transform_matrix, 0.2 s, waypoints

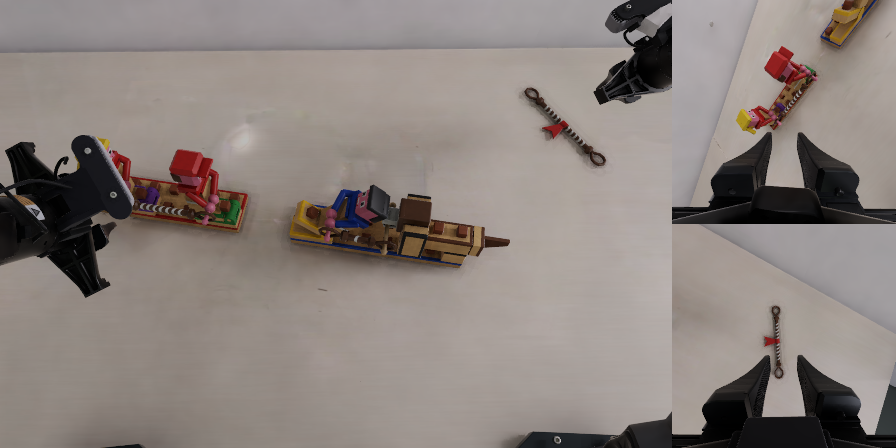R 515 -414 140, 45 10 -89, 44 -89 12, 34. L 288 276 187, 57 -6 -82, -76 -42 -49, 33. Camera -4 8 698, 47 -1 -88, -2 -100 0
right matrix: 0.780 0.440 0.446 0.515 0.446 -0.890 0.097 -0.414 0.440 0.123 -0.890 0.140; gripper: 0.034
left matrix: 0.313 -0.760 0.569 0.288 -0.905 -0.421 -0.065 0.276 0.289 -0.495 -0.820 0.187; gripper: 0.033

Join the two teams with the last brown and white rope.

right matrix: 0.806 0.479 0.349 0.513 0.463 -0.876 0.133 -0.421 0.369 0.054 -0.928 0.103; gripper: 0.035
left matrix: 0.314 -0.760 0.569 0.288 -0.904 -0.422 -0.065 0.276 0.289 -0.494 -0.820 0.187; gripper: 0.034
